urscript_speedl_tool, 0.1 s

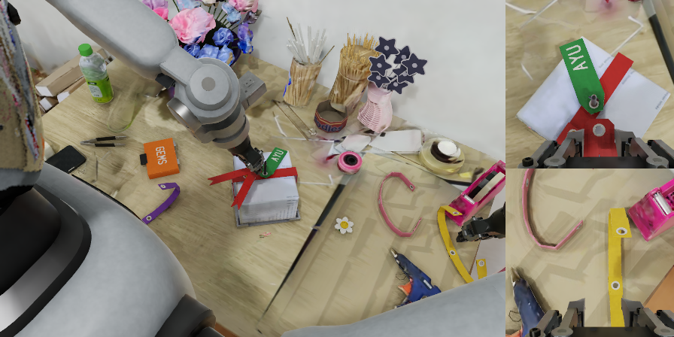R 441 730 357, -2 97 23, 99 -1 11, 34. L 3 675 497, 25 94 23, 68 1 -74, 29. Camera 848, 0 81 59, 100 0 0

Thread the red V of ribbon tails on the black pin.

speedl(in_tool([-0.008, 0.023, 0.003, 0.00, 0.00, 0.00]), a=5) # right
rq_move(172) # right
speedl(in_tool([0.014, -0.001, -0.003, 0.01, 0.04, -0.08]), a=5) # left
rq_move(199) # left
